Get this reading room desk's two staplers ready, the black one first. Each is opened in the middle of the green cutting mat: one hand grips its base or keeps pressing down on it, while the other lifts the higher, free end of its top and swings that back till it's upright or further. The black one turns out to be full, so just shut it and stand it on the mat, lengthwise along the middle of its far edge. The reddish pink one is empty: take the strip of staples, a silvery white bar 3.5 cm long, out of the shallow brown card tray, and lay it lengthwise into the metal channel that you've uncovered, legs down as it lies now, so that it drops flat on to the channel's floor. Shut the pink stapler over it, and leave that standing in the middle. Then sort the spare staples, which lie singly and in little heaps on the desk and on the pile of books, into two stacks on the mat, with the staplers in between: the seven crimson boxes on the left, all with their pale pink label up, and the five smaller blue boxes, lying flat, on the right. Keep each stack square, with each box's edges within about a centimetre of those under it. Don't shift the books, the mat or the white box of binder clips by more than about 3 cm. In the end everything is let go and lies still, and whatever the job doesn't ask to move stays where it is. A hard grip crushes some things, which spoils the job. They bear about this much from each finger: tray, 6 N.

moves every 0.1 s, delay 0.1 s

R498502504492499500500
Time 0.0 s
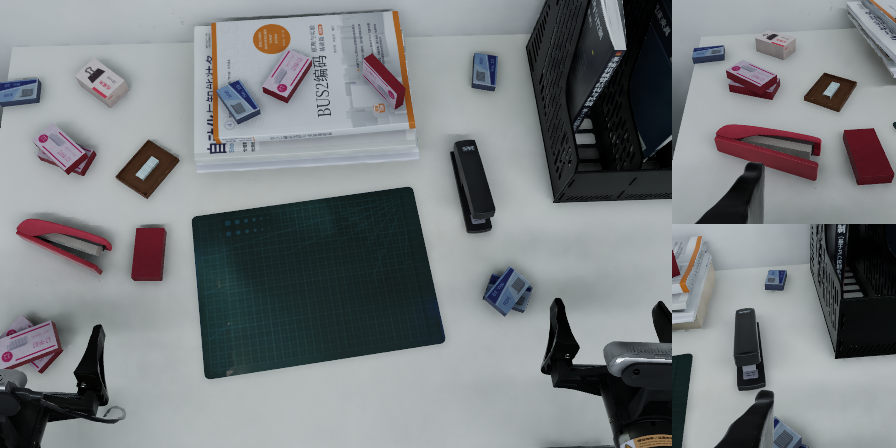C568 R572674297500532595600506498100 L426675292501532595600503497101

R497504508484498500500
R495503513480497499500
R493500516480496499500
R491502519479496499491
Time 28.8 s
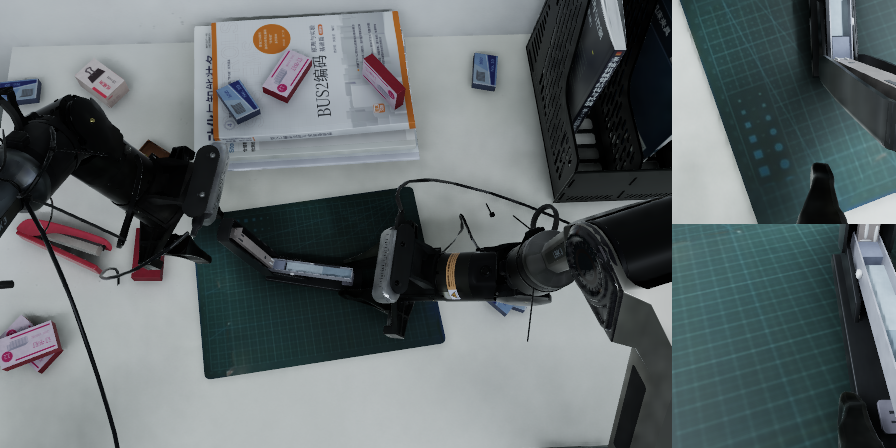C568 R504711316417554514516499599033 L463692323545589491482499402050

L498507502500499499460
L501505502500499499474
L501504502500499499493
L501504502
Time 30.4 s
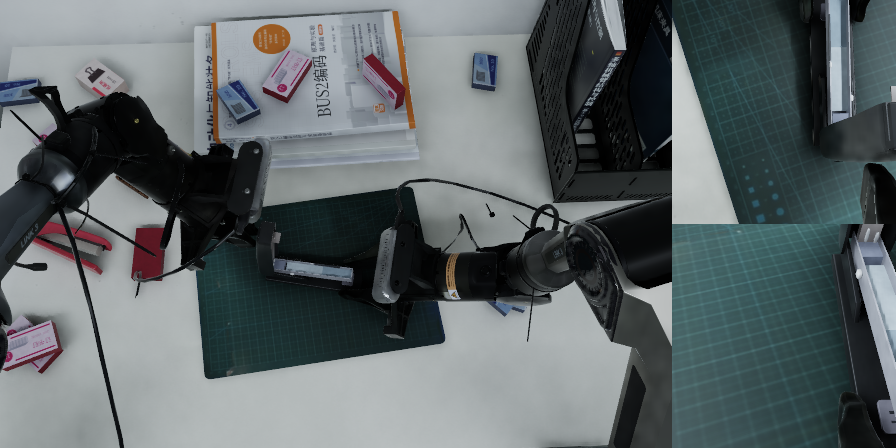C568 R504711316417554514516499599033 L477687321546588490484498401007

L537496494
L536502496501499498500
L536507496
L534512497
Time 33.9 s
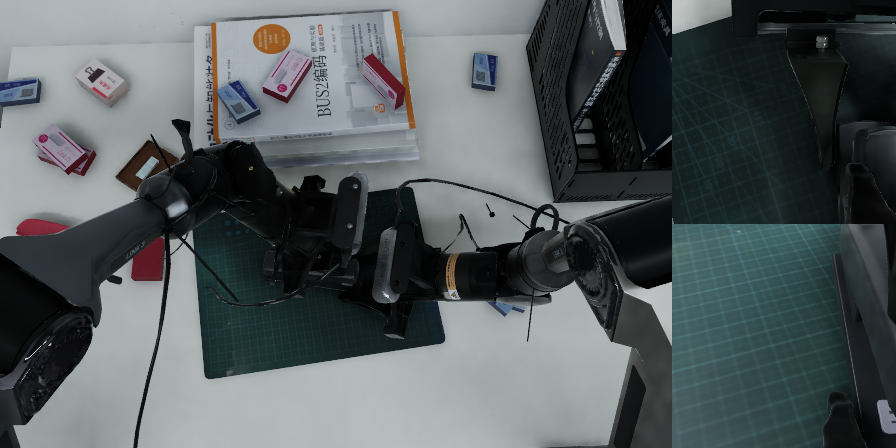C568 R504711316417554514516499599058 L501700318547588493485500401041

L483497500503501520515
L482497505505500522505
L481498507505499522500
L486506506504499516500
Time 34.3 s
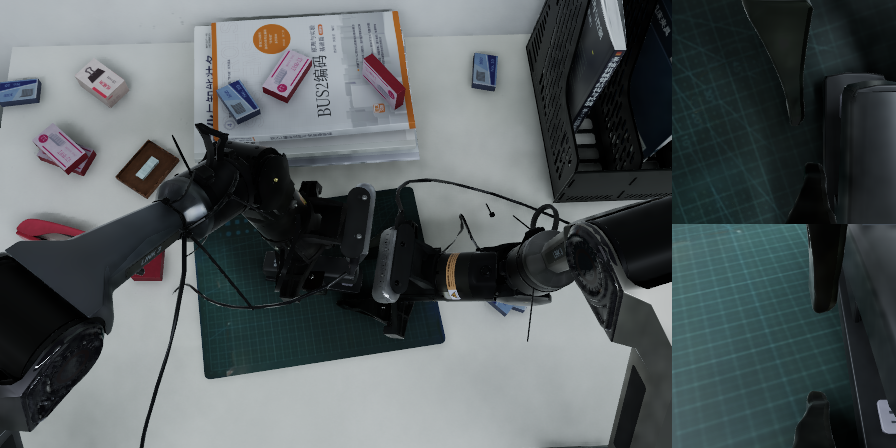C568 R504711316417554514516499599059 L496702317528596494483499401055

L492510505503499509500
L497509505502499504500
L500508505
L500507504
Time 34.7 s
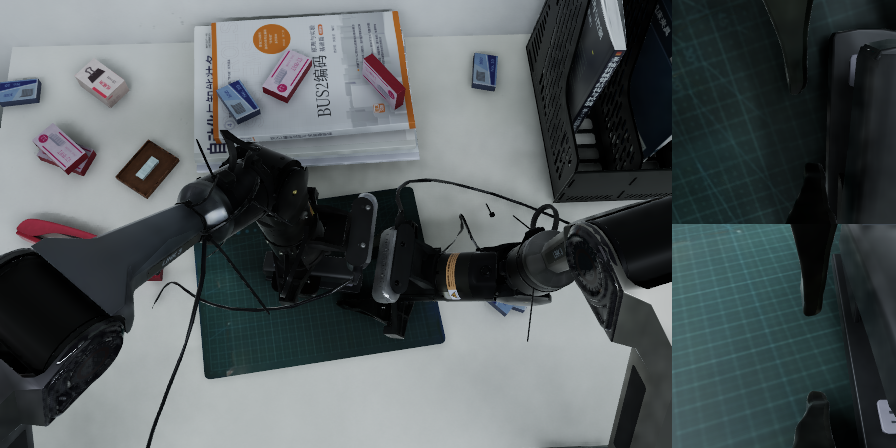C568 R504711316417554514516499599059 L493707317517598494484497401055

L500506503
L500504503
L501503503
L502503503
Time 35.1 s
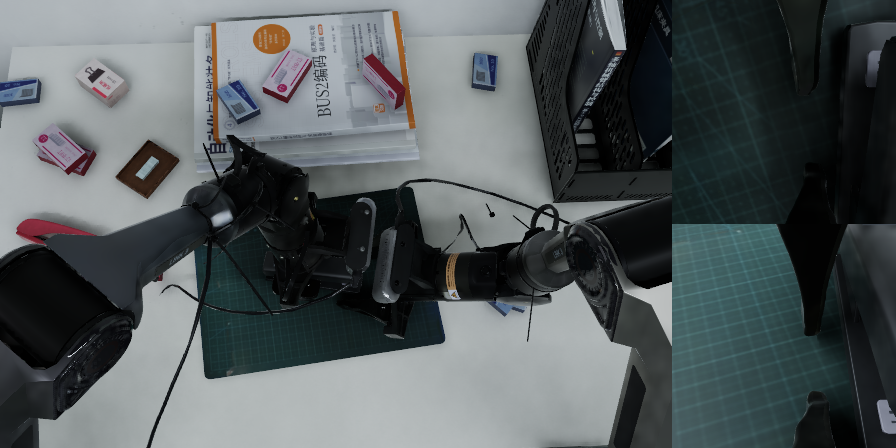C568 R504711316417554514516499599059 L493711317516599495485497401055

L502503503
L502501502
L501499502
L501498501
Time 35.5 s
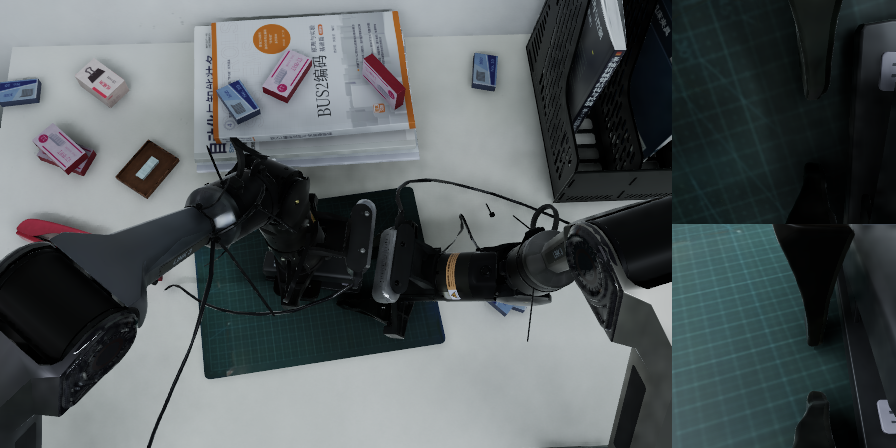C568 R504711316417554514516499599059 L493712318516599496485498401055

hold
hold
L500498500501501500492
L500499500501501500492
L500499500500501500484
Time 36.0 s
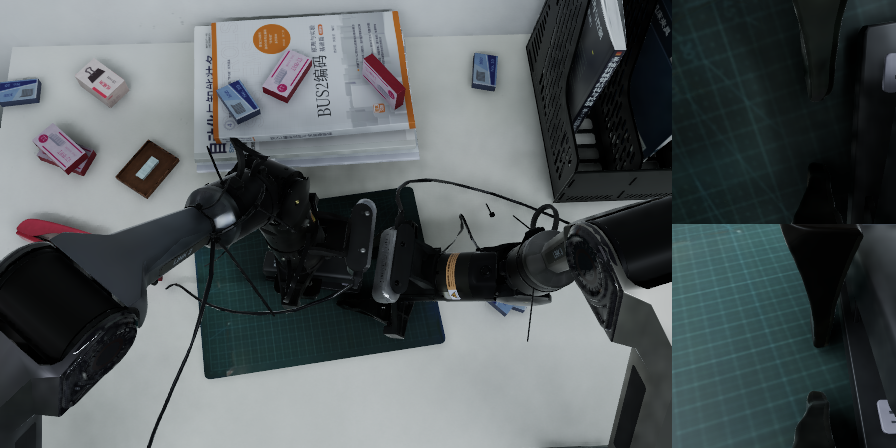C568 R504711316417554514516499599059 L493712318517599497485499401050

L500498499500501500484
L500498500500500500484
L500498500500500500484
L500498500500500500484
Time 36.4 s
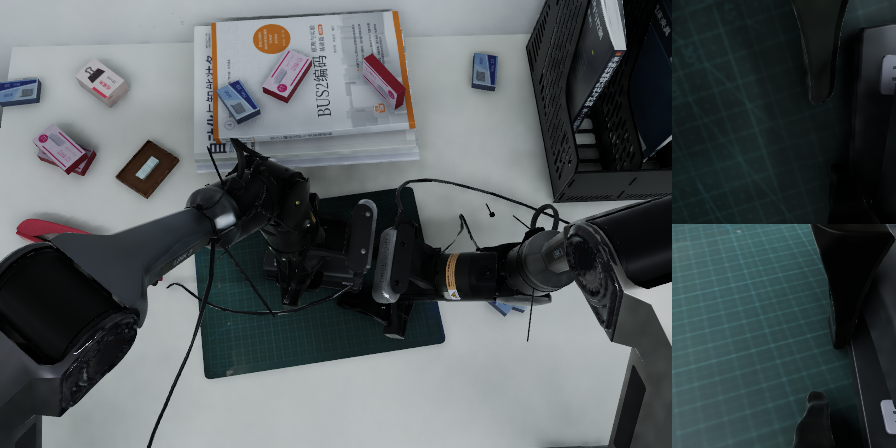C568 R504711316417554514516499599059 L494712318517599497484500401034

L500499500500500500492
L500499500500500500492
L500499500500500500492
hold
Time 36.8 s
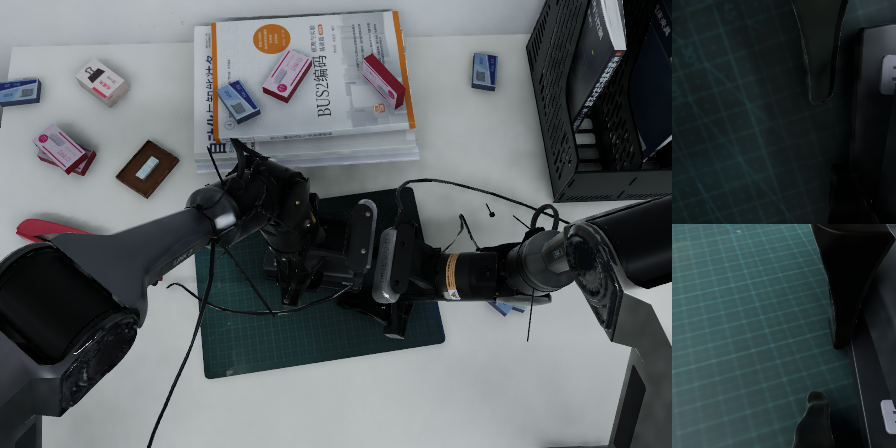C568 R504711316417554514516499599059 L494712318517599497484500401033

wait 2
R507495499 L500490500
R514491498 L500481500
R520486497 L499469506502497499490
R523484496 L501458515505494497490
R519486496 L502460527507489495490
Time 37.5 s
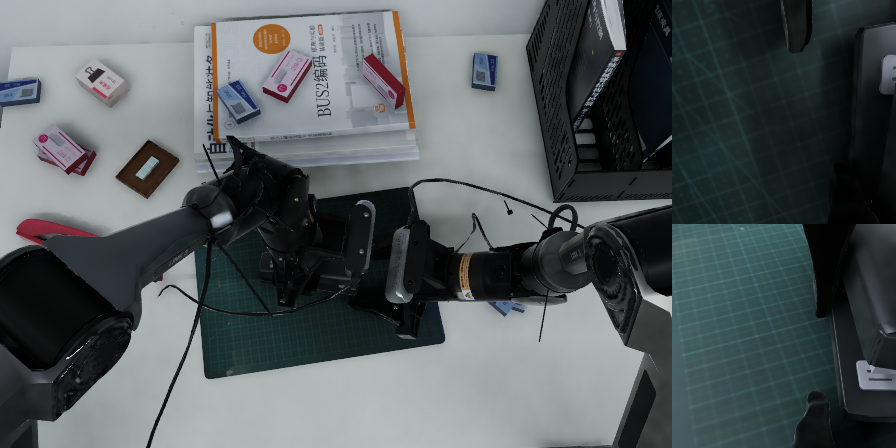C568 R508709315417554514516500599059 L493708317515599495485497401033

R515488496 L500467533506486495490
R508492498 L498482537504484497490
R503494499 L497492535503485498490
R500495500 L498498528502488499490
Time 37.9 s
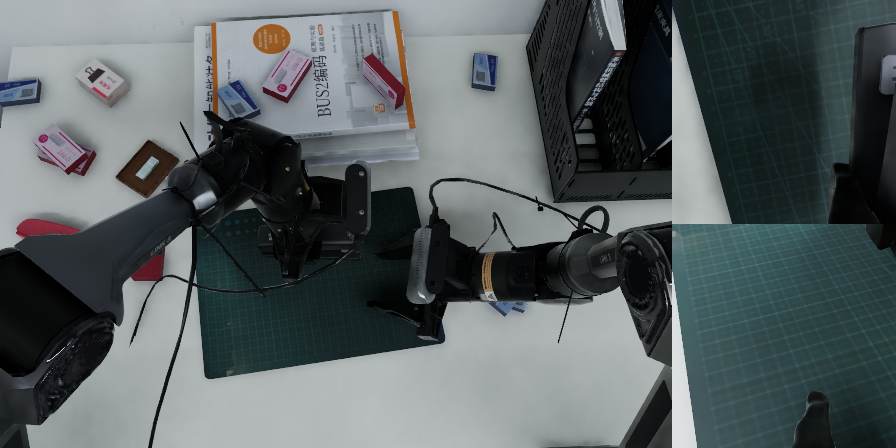C568 R513706314418555514516500599059 L493700326519598502500502400033

R500495501 L499504522501491500490
R500496501 L499505519500493500490
R500496501 L500504517500494500490
R499496501 L499503516501495499490
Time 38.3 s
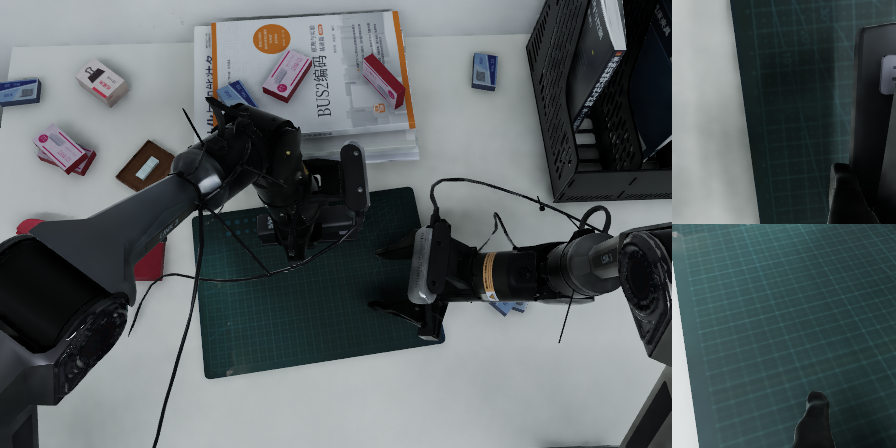C568 R513706314417555514516500599059 L492703330517599501507500400033

R499497500 L500502515501495499490
L500501514502496499490
L501501514502496499490
L501502514501496499490
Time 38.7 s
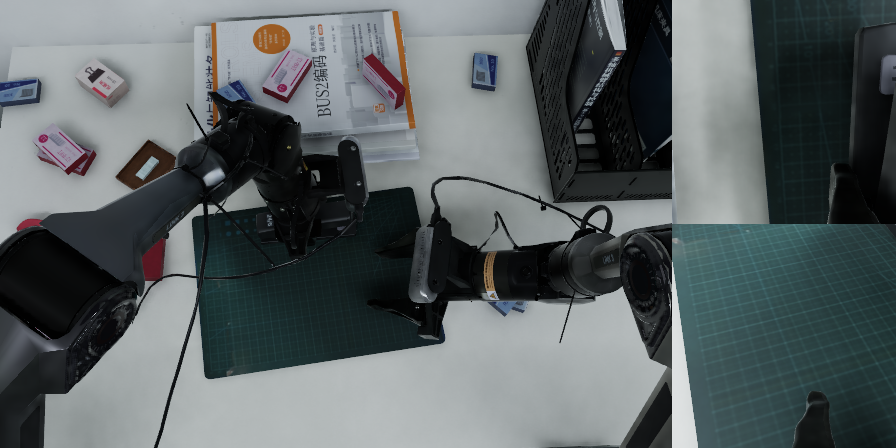C568 R513705314417554514516499599059 L491706331516599500510498401033

L501500513502496499490
L500498511502497499490
L501496510502498499490
L501495510503498499490
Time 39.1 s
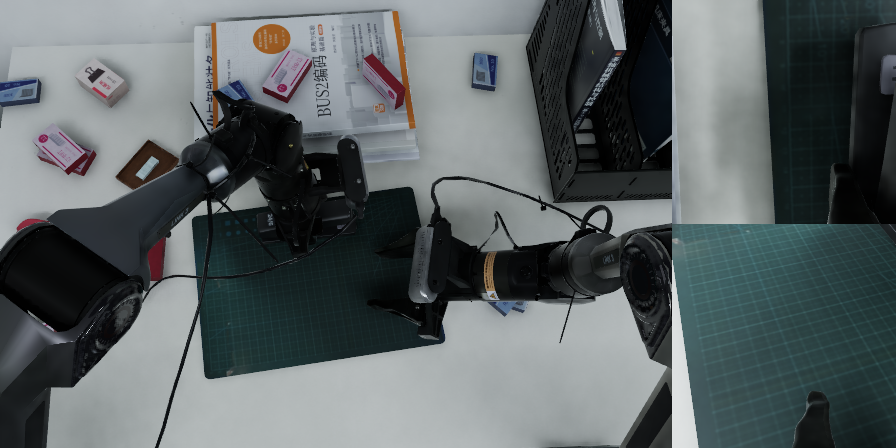C568 R513705314417554514516499599059 L491707332516599499512497401033

L501495509503498499490
L500495509503498499490
L500495508
L501496506
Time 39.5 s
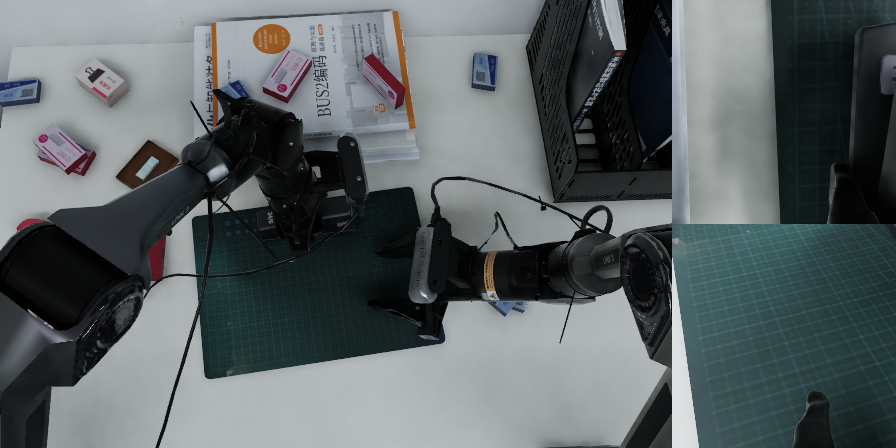C568 R513705314417554514516499599059 L491707333516599500513498401033

L501497503
L501498502
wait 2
L499503503
L498506504
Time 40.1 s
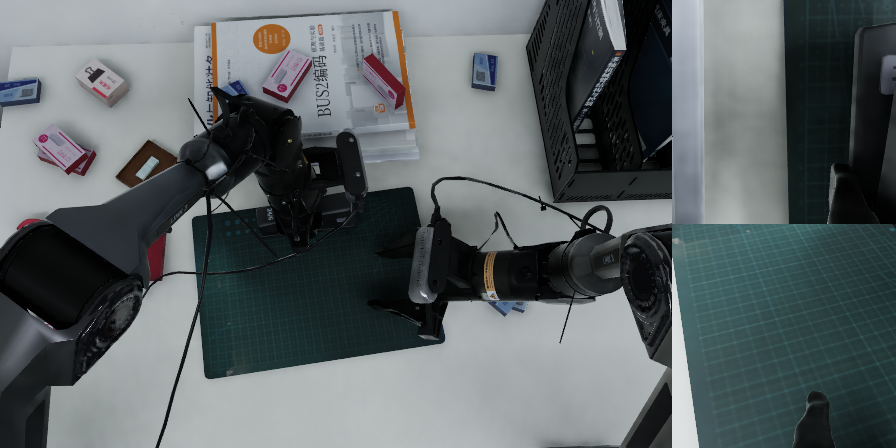C568 R513705314417554514516499599059 L491706334516599501513499401034

L496508504500499499490
L496509502
L497512500
L498515496
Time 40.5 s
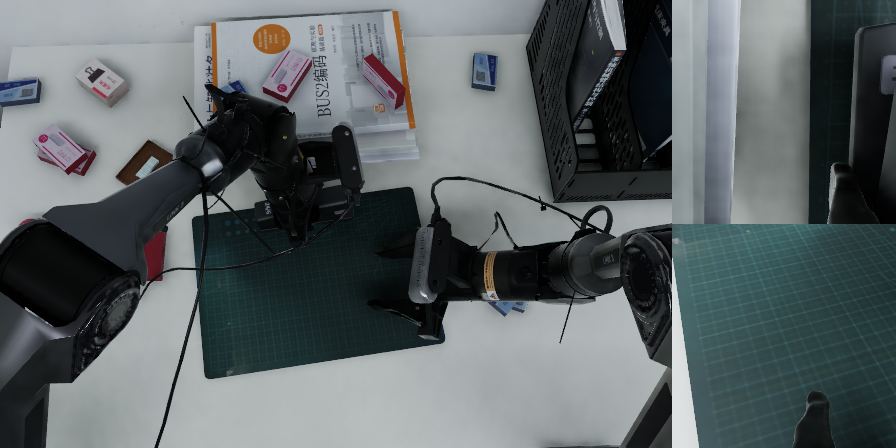C568 R513705314417554514516499599059 L490707337517598504515501401034

L499515495
L499513494
L499510494
L499509494
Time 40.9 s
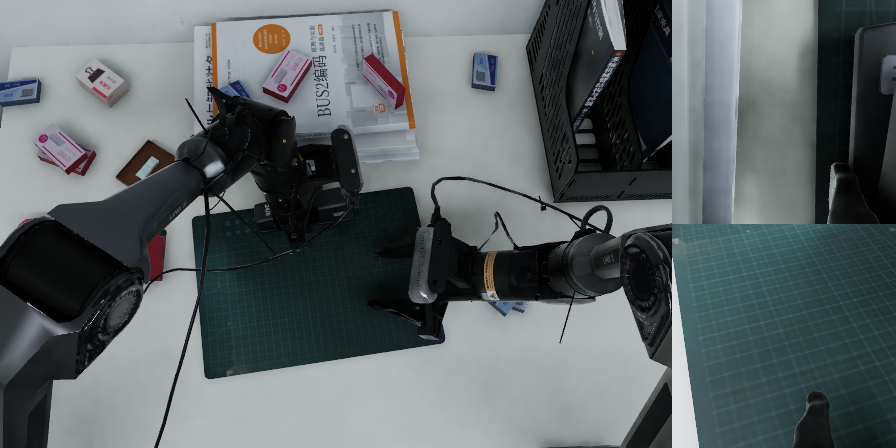C568 R513705314417554514516499599059 L490709337517598504515501401034

L500509494
L500508494
L499508494
L499507494
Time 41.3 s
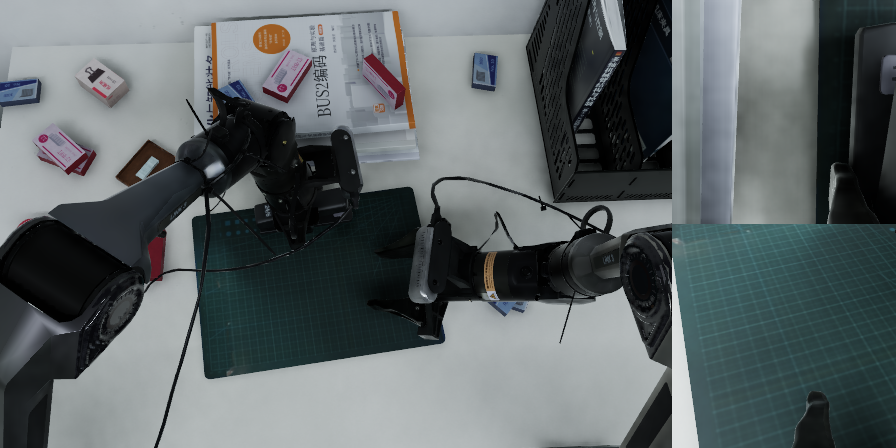C568 R513705314417554514516499599059 L490710337517598504515501401034

L500508494
L500506495498500501528
L500504497499500501528
L500502498499500500517
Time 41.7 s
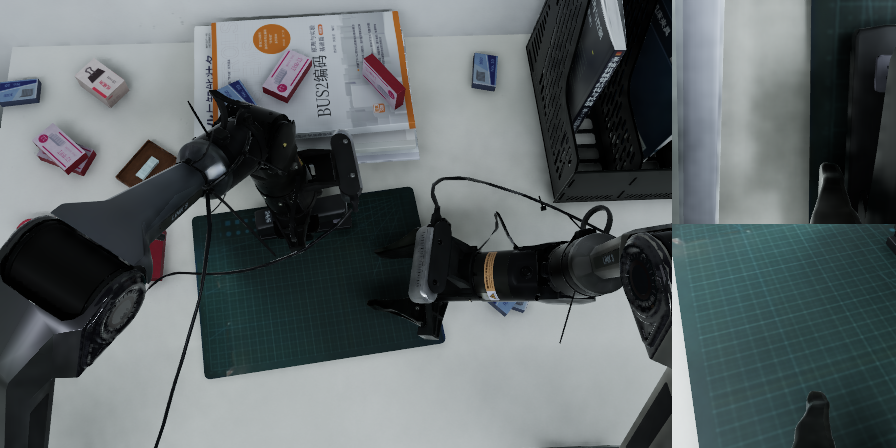C568 R513705314417554514516499599059 L490711336517599502515500401058

L499502499
L499502499
L499502499
L499502499
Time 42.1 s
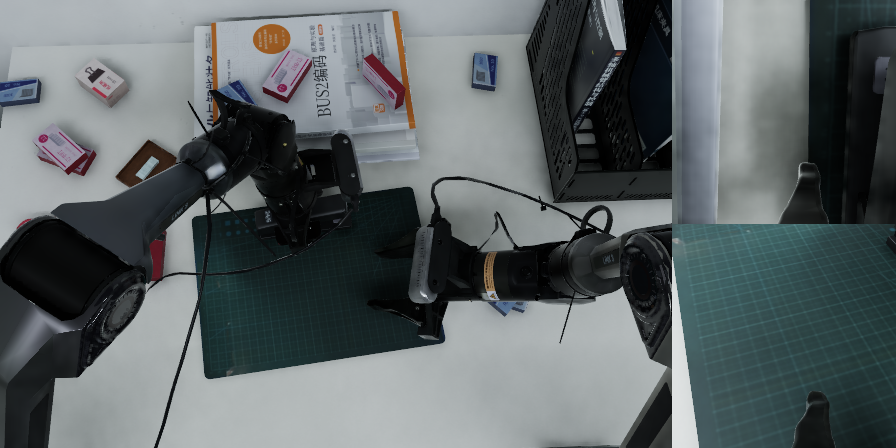C568 R513705314417554514516499599059 L490711336517598502515500401059

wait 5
L498490499
L496480499
L489468498502501502500
L482459498504502503500
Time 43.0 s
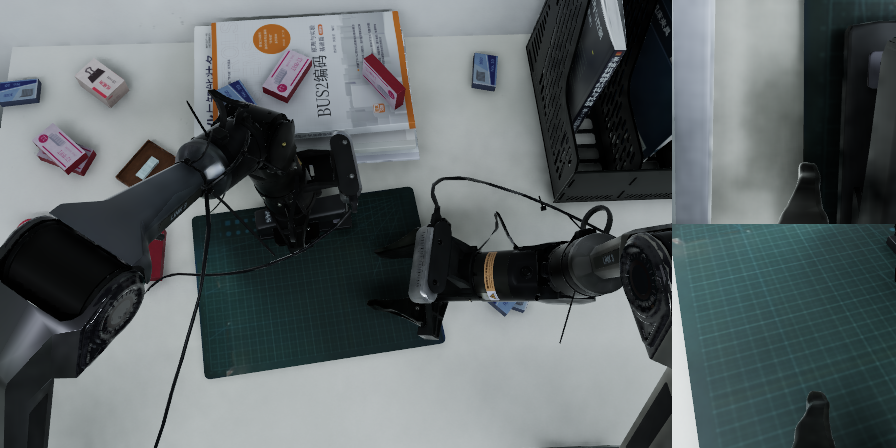C568 R513705314417554514516499599059 L489708335517599501515499401059

L474463498506505506500
L467472496507506508500
L464480495507507510500
L463483495507508511500
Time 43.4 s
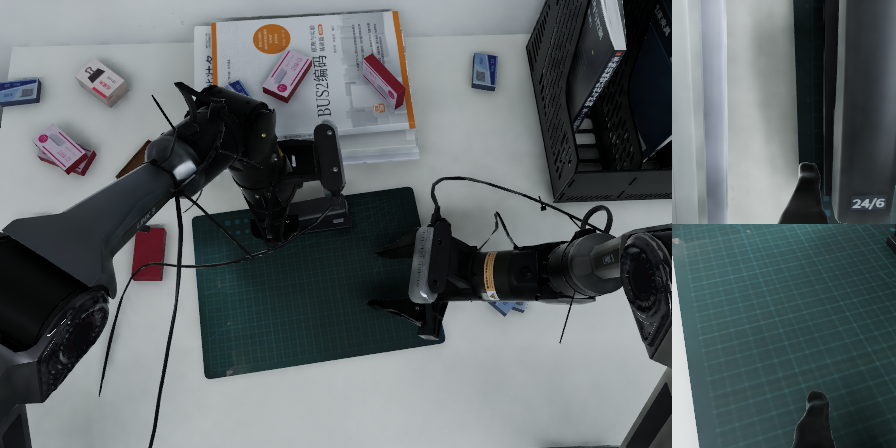C568 R513705314417554514516499599059 L481699334511599507509506401059

L463484496508508511505
L462485496508509512505
L462486496507509512500
L462487497507509512500
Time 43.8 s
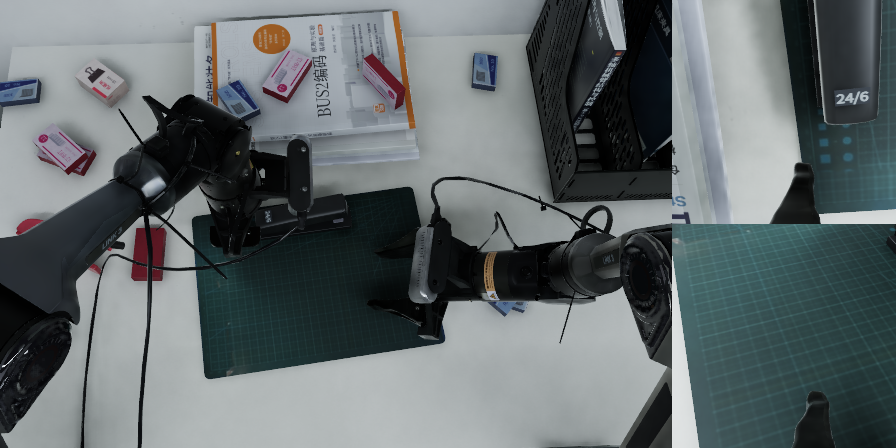C568 R513705314417554514516499599059 L470695331499599512498512401064

L461489497507508512500
L461490497507508512500
L462491498506509513500
L462492499505509513500
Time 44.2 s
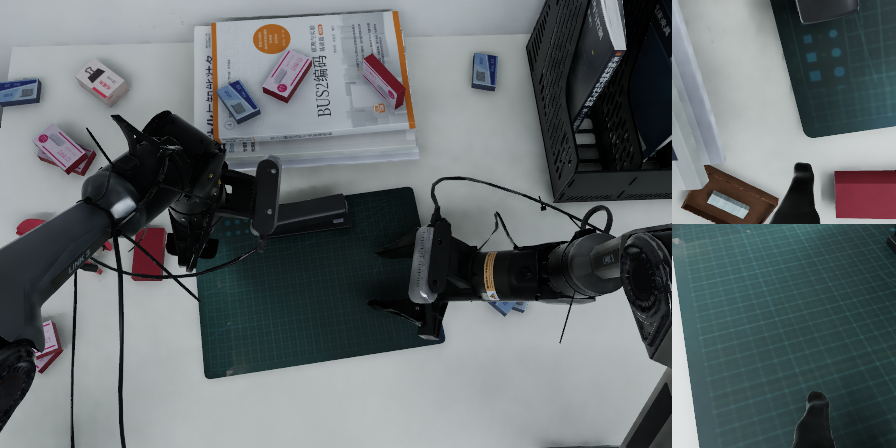C568 R513705314417554514516499599059 L459693328489598516489515402064

L462493498504509513506
L462495498504509513506
L462497498503509514500
L462498498502509514500
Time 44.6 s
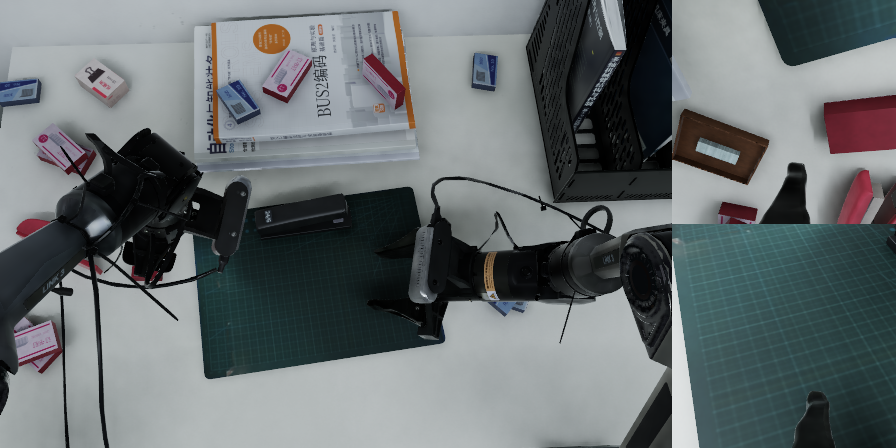C568 R513705314417554514516499599059 L447693326477595519478514404069

L463499498501509514500
L466499499501508513500
L475499501501506510500
L479499501501505508500
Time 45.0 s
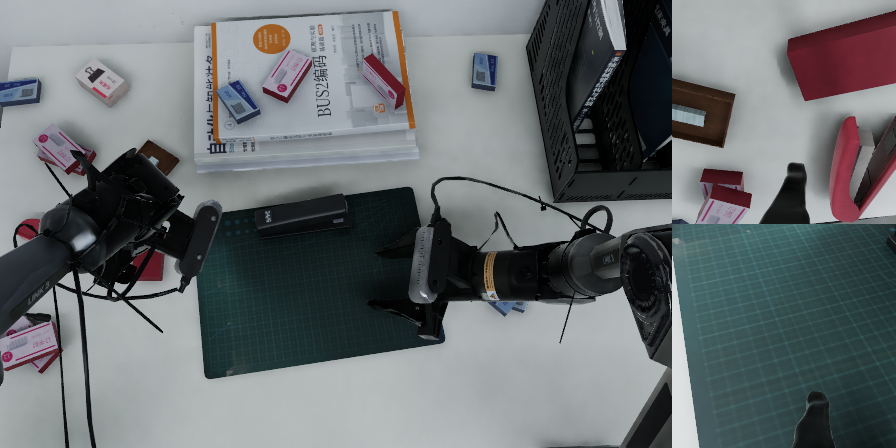C568 R513705314417554514516499599059 L435694324465592520468508406069

L482499501500505507500
L483499501500505506500
L485498501500504506500
L487498501500503505500
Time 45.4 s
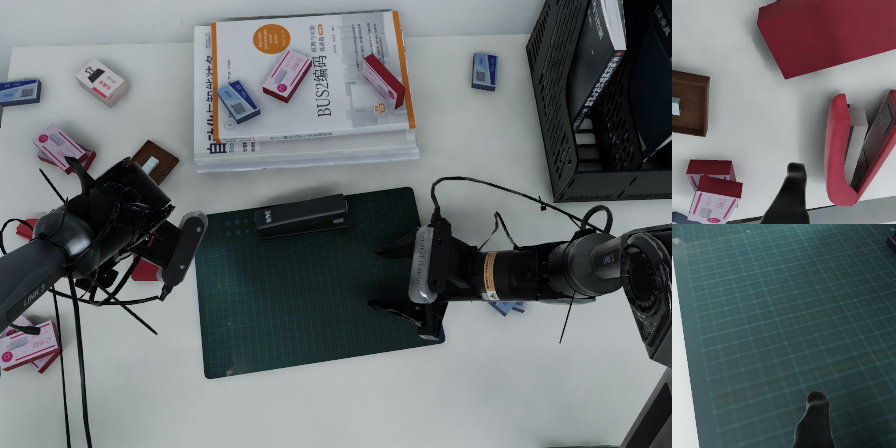C568 R513705314417554514516499599059 L430695323461590520463504407069

L489498502500503505500
L489499501500503504500
L489499501500503504500
L489500501500503504500
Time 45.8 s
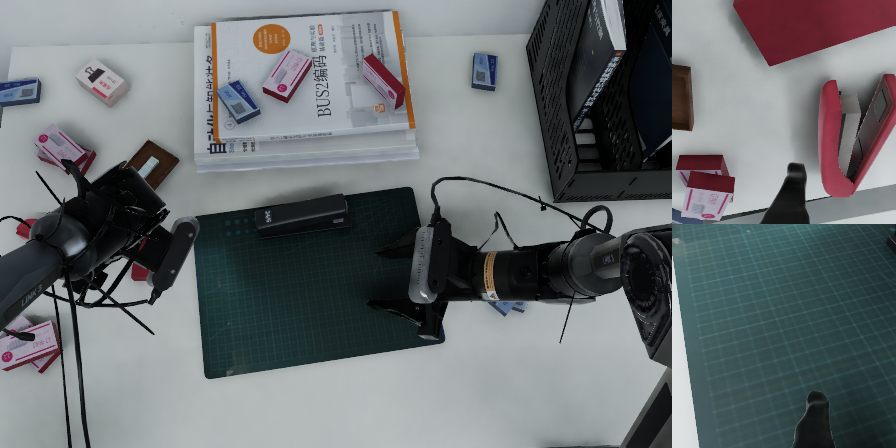C568 R513705314417554514516499599059 L427696322458588520461502408069

L492499502500502504500
L495498502501502503500
L497498502
L497498502
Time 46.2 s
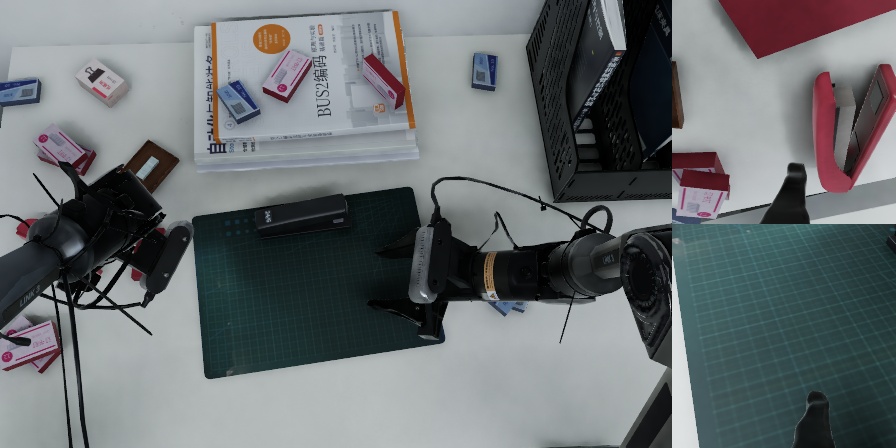C568 R513705314417554514516499599059 L425696322456588520459500409069

L498498502
L498498502
L499498502
L499499501
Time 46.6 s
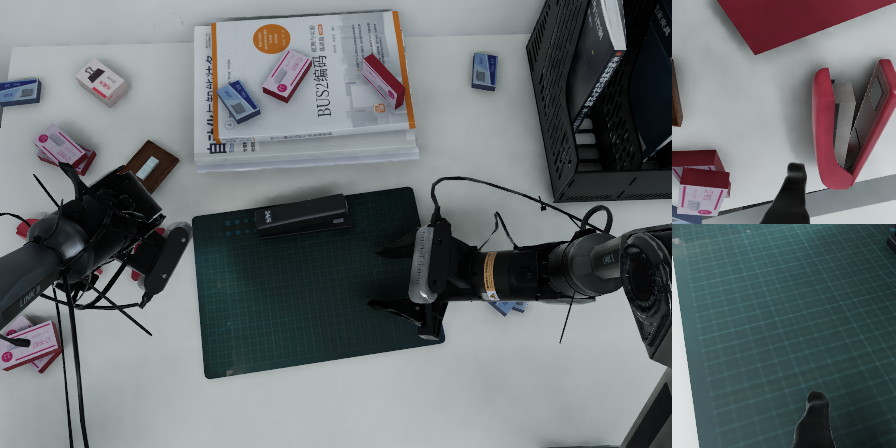C568 R513705314417554514516499599059 L425696322455587520458500409069

L500499501
hold
hold
L496507503
L492515506
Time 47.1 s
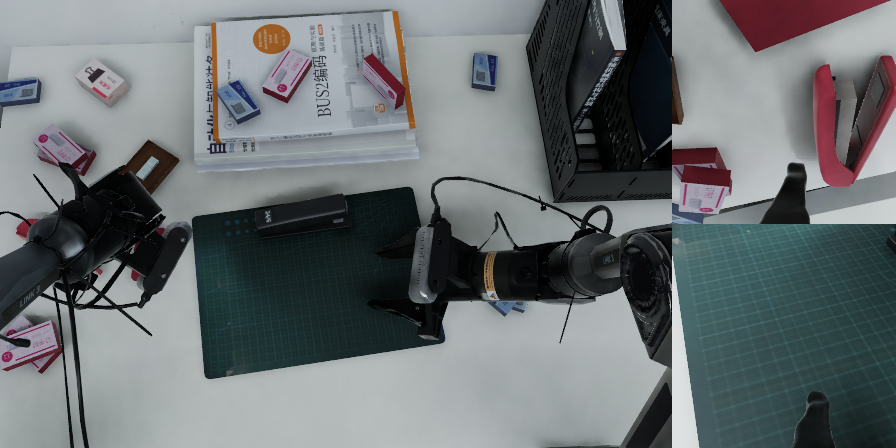C568 R513705314417554514516499599059 L425696323455587521458500409069

L488522508501499499500
L487524508
L490520506
L492517505
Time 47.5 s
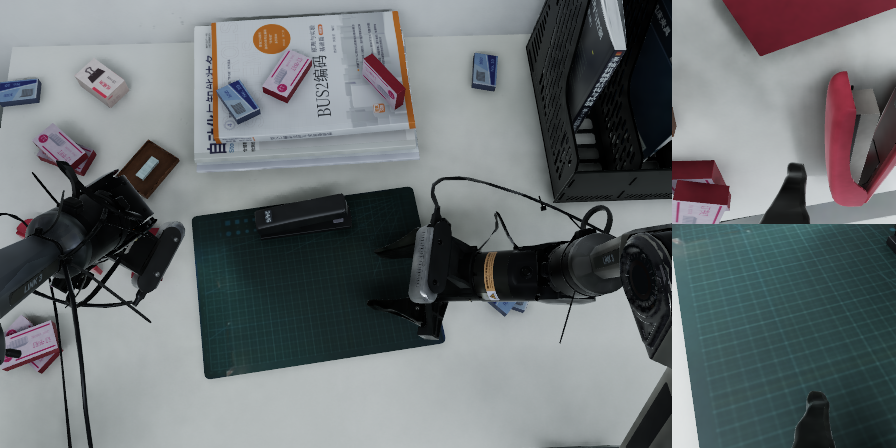C568 R513705314417554514516499599059 L421702325456587522459502409069

L493515504
L494514503
L494512502
L496509501
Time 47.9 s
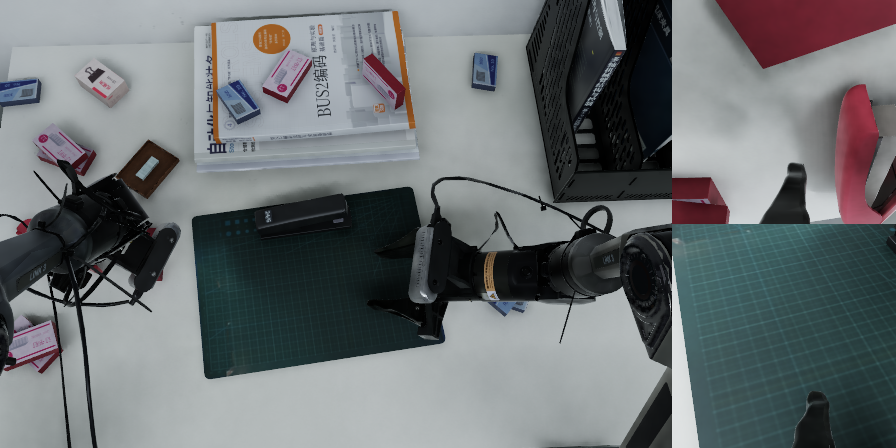C568 R513705314417554514516499599059 L419706326456587522459502409069

L496509501
L496509501
L495510501
L496508501
